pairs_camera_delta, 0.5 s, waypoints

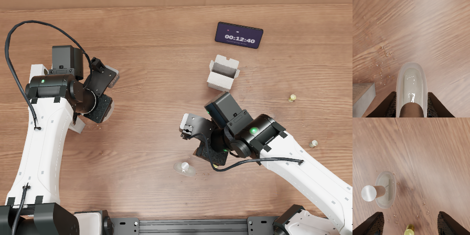R 62 73 781, -44 20 87, 32 -87 37, 49. L -193 -30 786, 18 7 98, 87 45 -19, 28. Camera 905, -1 -32 -95

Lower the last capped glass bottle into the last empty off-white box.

R: position x=-12 y=+55 z=-13 rotation rx=+3.2 ry=+1.8 rz=+1.4 grip=+9 | L: position x=-11 y=-19 z=-42 rotation rx=+4.2 ry=-4.7 rz=-12.4 grip=-5
